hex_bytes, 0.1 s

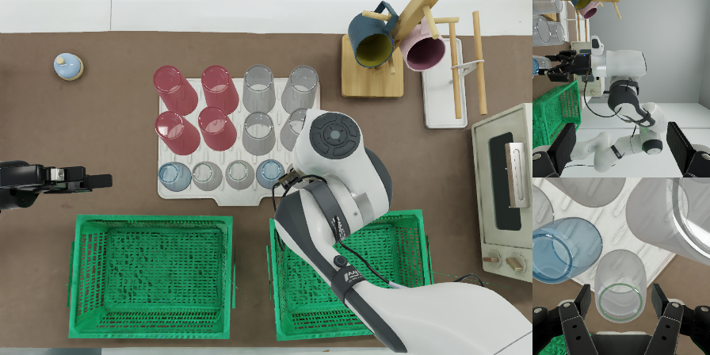R 100 807 103, 0 100 0, 82 0 57, 70. L -251 546 59, 100 0 9, 0 -100 0, 87. Camera 879, 2 99 11, 100 -2 0

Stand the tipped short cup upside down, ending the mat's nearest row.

8018017AD80080080033C800800800800800800002
